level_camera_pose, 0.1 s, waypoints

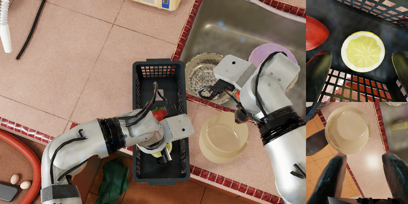R 189 709 226, -2 100 0, 66 1 76, 41. L 15 881 192, 16 99 6, 34 0 -94, 73. Camera 922, 0 95 32, 100 0 0
R547677307498600500566501576041 L504720298516599506534500406073

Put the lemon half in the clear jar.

R547677306497600501566501575042 L504723297516599505533499406073
